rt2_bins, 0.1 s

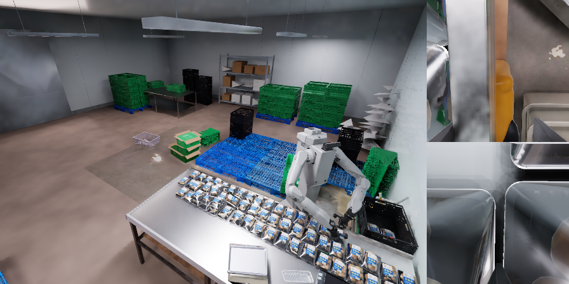R 636 -151 22, 28 36 -89, 69 -72 -7, 0. L 498 6 30, -16 -19 -97, -66 75 -4, 53. Base. Camera 1564 -1604 1727, -86 23 -45, 25 97 0

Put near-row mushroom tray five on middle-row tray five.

0 128 129 128 128 128 128 255 128 128 126 127 127 129 101 128 128 128
